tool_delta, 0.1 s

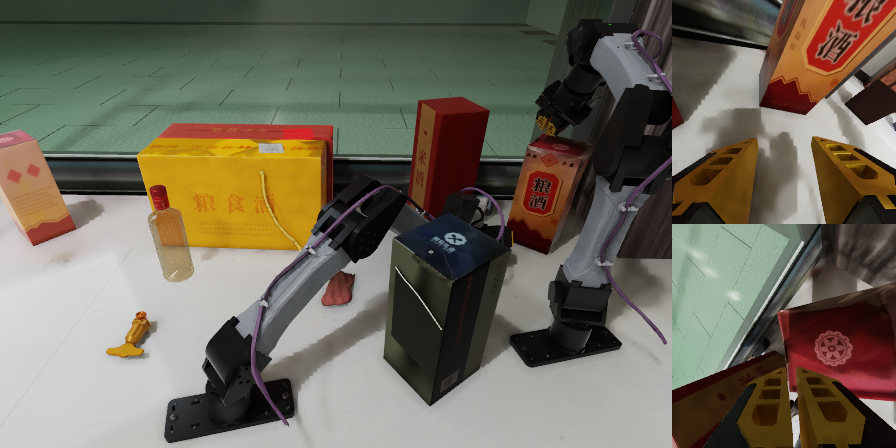R 481 321 910, 1 84 54, 59 43 -69, 5. L 384 563 819, 82 32 48, 58 -47 -67, 51. Camera 619, 0 54 84, 100 0 0

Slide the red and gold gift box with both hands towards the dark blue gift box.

R502498495496499449499 L500500500500500500499
